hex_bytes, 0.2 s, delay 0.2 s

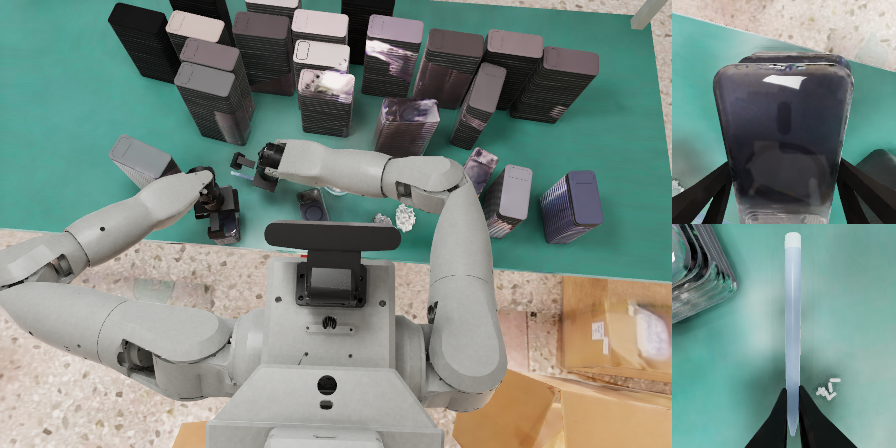R -198 1366 569, -26 96 9, 26 -2 96, 8. L -310 1339 464, 2 100 0, -99 2 -16, 74. Camera 1428, 1 95 30, 100 -1 0

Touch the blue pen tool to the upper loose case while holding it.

7B97D48867F57FB7F8FFF8037F87F68008008004C8
